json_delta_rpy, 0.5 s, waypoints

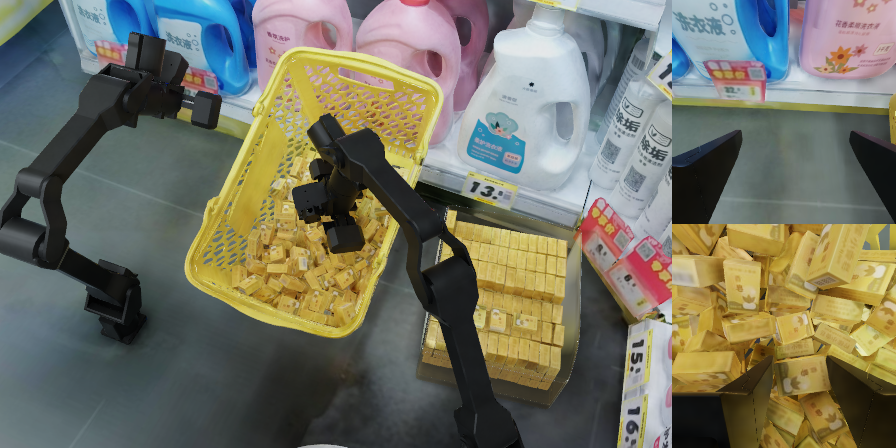R 285 46 135, 6 27 -96, 79 58 21, 38. L 352 357 277, 76 1 -65, 2 -100 0, 86. Camera -406 -253 1064, 58 24 -78, 38 -92 0

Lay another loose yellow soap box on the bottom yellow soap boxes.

{"right": {"position": {"x": -7.0, "y": -5.7, "z": 39.9}, "rotation": {"roll": 2.6, "pitch": -0.8, "yaw": -6.8}, "grip": 0.37}, "left": {"position": {"x": 0.0, "y": 0.0, "z": 0.1}}}
